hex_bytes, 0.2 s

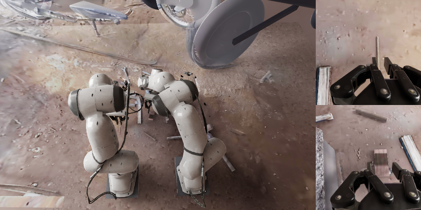R -32 1244 584, -12 80 -59, -98 1 21, 55. L -276 1231 494, 0 90 -44, -100 1 2, 24. Camera 1269, 1 89 46, 100 -1 0

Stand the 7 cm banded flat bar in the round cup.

7FC803804800800800626800800800800800800BB5
